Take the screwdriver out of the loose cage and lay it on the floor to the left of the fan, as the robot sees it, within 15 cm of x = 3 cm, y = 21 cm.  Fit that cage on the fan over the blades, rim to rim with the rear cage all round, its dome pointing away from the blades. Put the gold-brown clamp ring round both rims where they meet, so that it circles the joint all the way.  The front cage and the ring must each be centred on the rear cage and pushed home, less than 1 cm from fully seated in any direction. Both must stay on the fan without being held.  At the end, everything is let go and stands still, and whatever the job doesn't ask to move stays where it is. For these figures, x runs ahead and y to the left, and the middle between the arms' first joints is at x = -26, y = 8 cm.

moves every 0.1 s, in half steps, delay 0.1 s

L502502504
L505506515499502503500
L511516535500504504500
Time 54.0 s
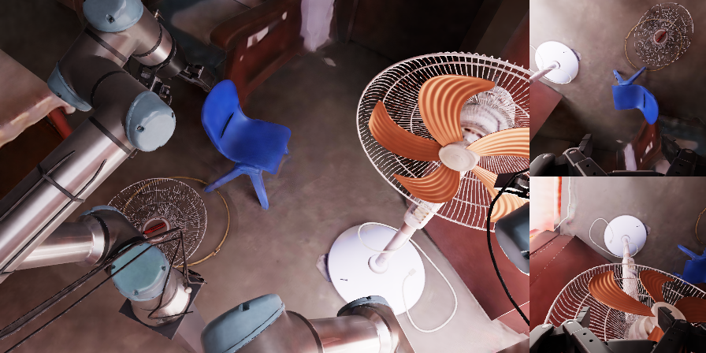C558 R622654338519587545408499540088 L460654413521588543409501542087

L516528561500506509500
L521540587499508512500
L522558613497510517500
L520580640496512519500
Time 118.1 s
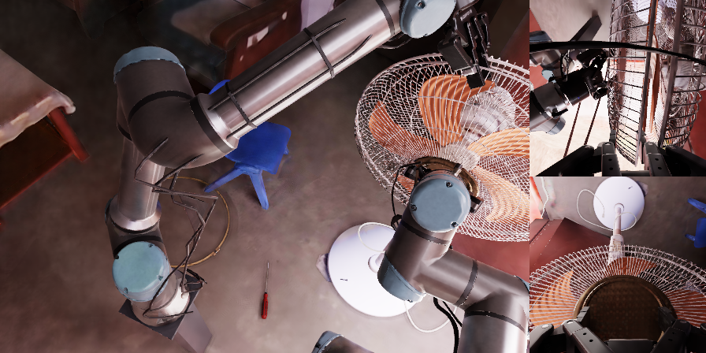C558 R595671357543571556421500561088 L591613370547568445567513573029

R504500505
R500500500
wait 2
R498500496
R498500495
R497500493
R495502493
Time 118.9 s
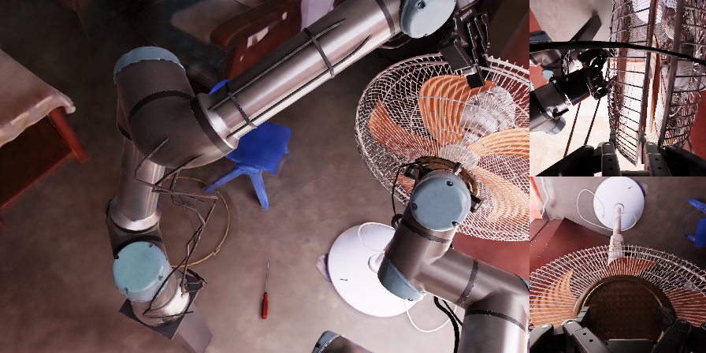C558 R595671357543571556421500561088 L591613370547568445567513573029

R495504493
R496504495
R496504495
R498504496
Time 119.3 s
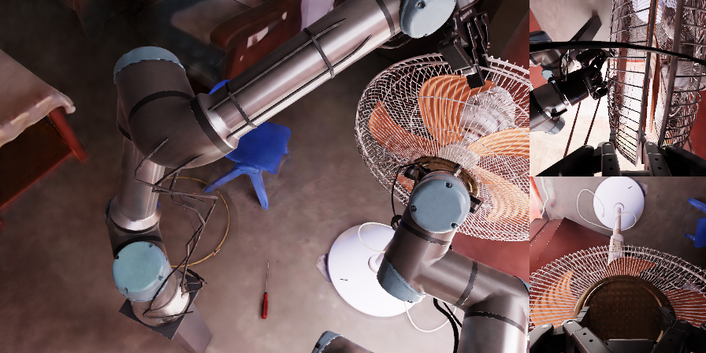C558 R595671357543571556421500561088 L591613370547568445567513573029

R498504496
R499504498
R499504498
L500500500500500500514
L500500500500500500506
L500500500500500500506
L500500500500500500506
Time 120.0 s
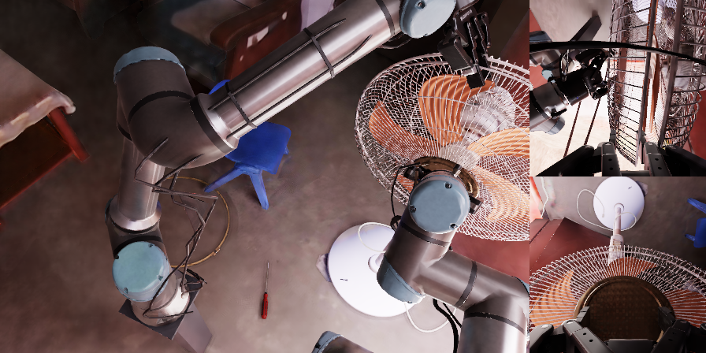C558 R595671357543571556421500561088 L591613370547568445567513573029

L500500500500500500505
hold
hold
hold
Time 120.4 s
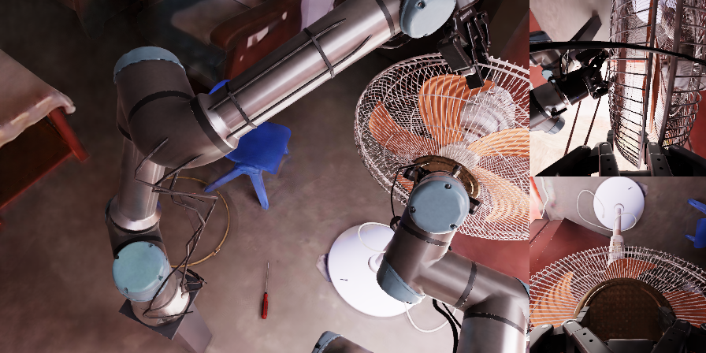C558 R595671357543571556421500561088 L591613370547568445567513573035

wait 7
L500498500
L498496501
L497490503
R501498502 L495486504
R503498503 L492480508
R505498507 L491476509
R505498507 L492476508
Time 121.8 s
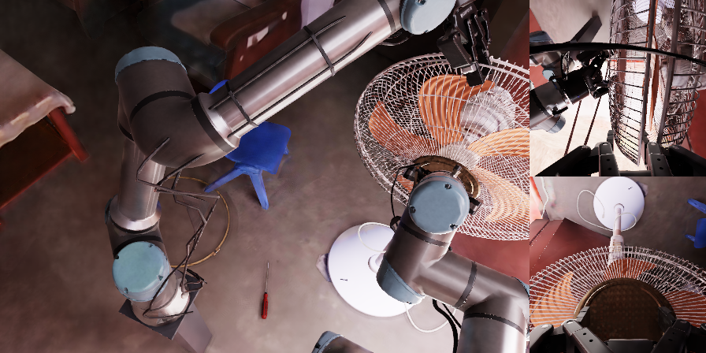C558 R595671357543571556421500561088 L591611370547568445567513573035

R505500507 L492476508
R505500507 L492476506
R504500505 L492478506
R504500505 L492478506
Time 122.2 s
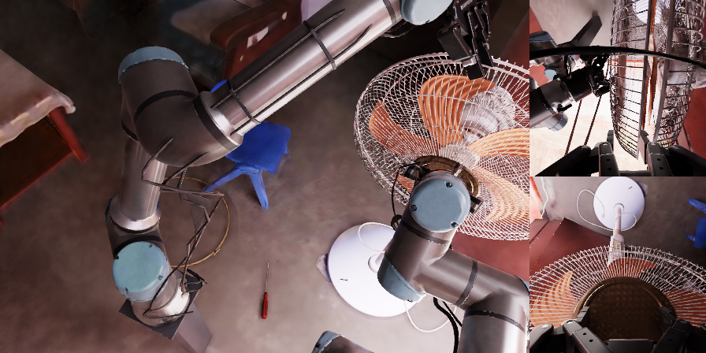C558 R595671357543571556421500561088 L590608371547568445567513573035

R504498505 L493480505
R503498503 L493484505
R503498503 L495484504
R503498503 L495486504
